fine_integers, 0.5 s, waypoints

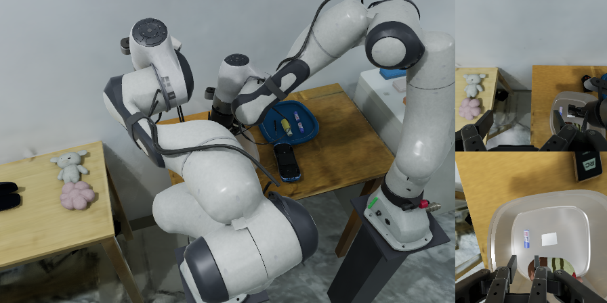R 370 180 123, 3 17 -98, -21 -96 -18, 29. L 354 361 413, 50 0 -87, 2 -100 1, 87. Camera -513 416 1164, 61 -19 -77, -30 -95 0
37005,17985,12254,-29461,3172,-207,2872,35425,36115,41312,30291,276,8123,8714

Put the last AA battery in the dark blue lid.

37819,19940,3724,-29433,3398,-287,2916,35425,36117,41313,30291,276,8125,8715
